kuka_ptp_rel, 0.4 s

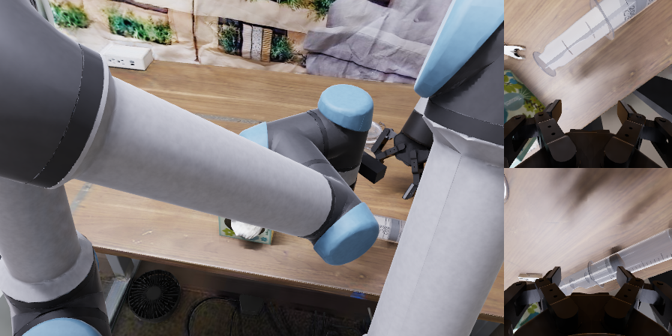R joints -193 -65 100 -97 -76 24, 512 -173 83, -38 33 -86, -66 -75 0, 78. L joints -236 -83 125 -132 -90 -14, 361 -41 86, -1 0 -100, -66 -75 0, 76. Camera -119 0 713, 70 13 -70, 18 -98 -1

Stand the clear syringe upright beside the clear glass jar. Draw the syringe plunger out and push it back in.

R: PTP_REL {A1 -3.52, A2 -3.99, A3 6.52, A4 -4.94, A5 3.13, A6 7.38}
R: GRIP(70.0)
L: PTP_REL {A1 2.23, A2 1.43, A3 -1.62, A4 -0.04, A5 0.05, A6 13.53}
L: GRIP(70.0)
